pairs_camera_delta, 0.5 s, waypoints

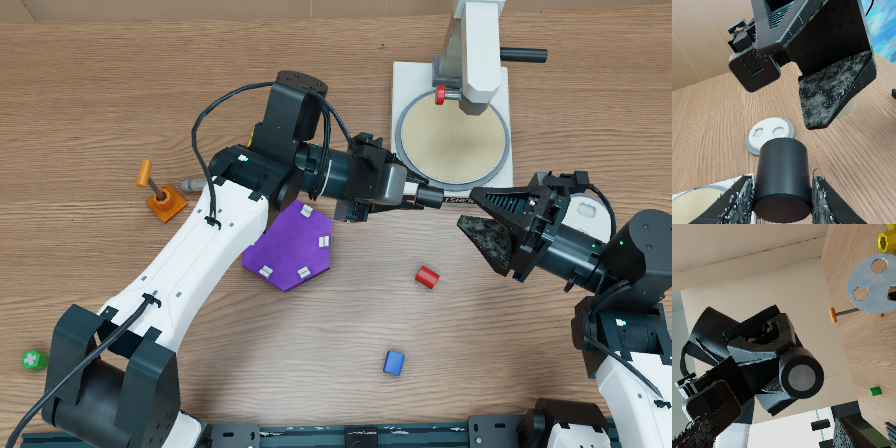R 163 -15 679, -88 -43 21, -6 54 84, 52. L 97 -37 701, 95 21 22, -20 98 -6, 25. Camera 903, 1 -33 -94

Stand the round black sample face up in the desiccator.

R: position x=-2 y=+5 z=+9 rotation rx=-2.0 ry=-0.2 rz=-0.5 grip=+1 | L: position x=+4 y=+6 z=-7 rotation rx=-0.5 ry=+1.8 rz=+1.3 grip=-25
